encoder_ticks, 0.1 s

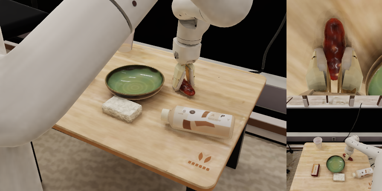R joints -14 58 48 67 -41 70 -16, 618 -171 15, 0 0 -100, -77 64 0, 45. Camera -269 -516 595, 72 41 -55, 49 -87 0
1889,2708,2596,2806,1584,2850,1865,45

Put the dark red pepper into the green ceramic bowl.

1888,2698,2599,2808,1589,2857,1865,0
